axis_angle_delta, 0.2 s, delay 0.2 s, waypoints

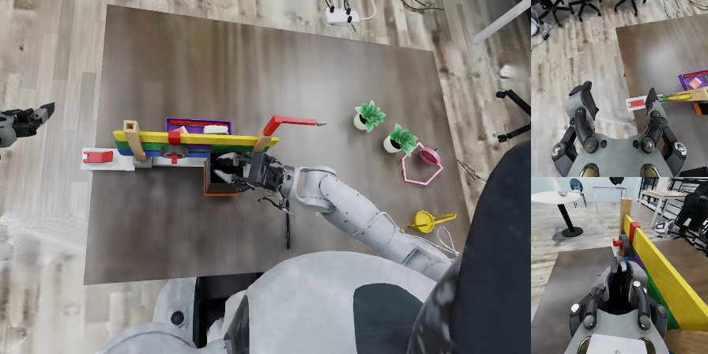R 342 123 179, 26 96 -13, 97 -25 6, 23. L 435 489 269, 81 -16 -56, -19 -98 0, 86. Camera 141 208 875, 24 -26 -94, -6 -96 26

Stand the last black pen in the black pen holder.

right position: -1.4 -5.9 1.0; rotation: -0.75 0.23 -0.62 0.8; gripper: 2.3
left position: -0.1 -0.1 0.1; rotation: -0.22 -0.10 -0.97 0.7; gripper: 8.6
